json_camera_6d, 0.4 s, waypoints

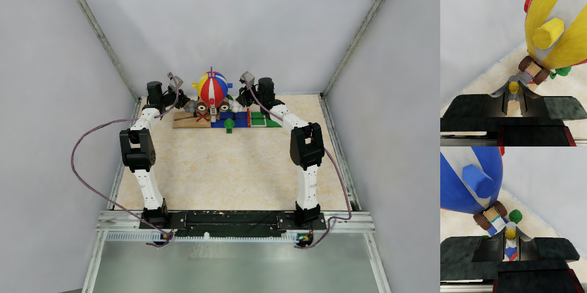R 95 -252 1041, -66 -42 62, 70 -64 31, 20. L -169 -249 1050, 70 -45 55, 69 60 -39, 20. Camera 972, -4 -49 -87
{"right": {"position": [0.095, -0.252, 1.041], "rotation": [-0.270, -0.643, -0.716, 0.699, -0.643, 0.313], "gripper": 0.020}, "left": {"position": [-0.169, -0.249, 1.050], "rotation": [0.160, -0.659, -0.735, 0.695, 0.604, -0.391], "gripper": 0.020}}

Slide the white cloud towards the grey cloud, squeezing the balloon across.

{"right": {"position": [0.070, -0.251, 1.042], "rotation": [-0.260, -0.645, -0.718, 0.702, -0.637, 0.318], "gripper": 0.013}, "left": {"position": [-0.193, -0.247, 1.050], "rotation": [0.177, -0.660, -0.730, 0.703, 0.604, -0.375], "gripper": 0.013}}
